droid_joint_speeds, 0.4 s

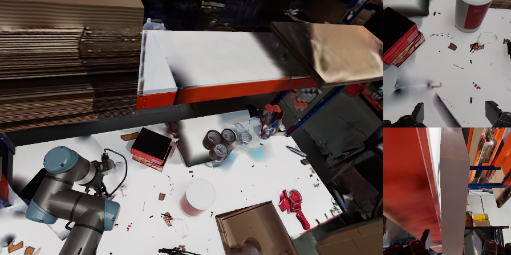R joints -215 -129 -136 -95 -158 -90, -132 -575 17, 56 -83 0, 0 0 100, 64. L joints 57 -108 113 -106 -107 -124, 377 6 314, 0 -35 -94, -100 0 0, 88. Camera 46 17 1204, 46 -40 -79, -36 -90 25

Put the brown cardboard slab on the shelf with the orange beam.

[0.00, 0.00, 0.00, 0.01, 0.00, 0.01, 0.99, 0.00, 0.00, 0.00, 0.00, 0.00, 0.00, 0.00]
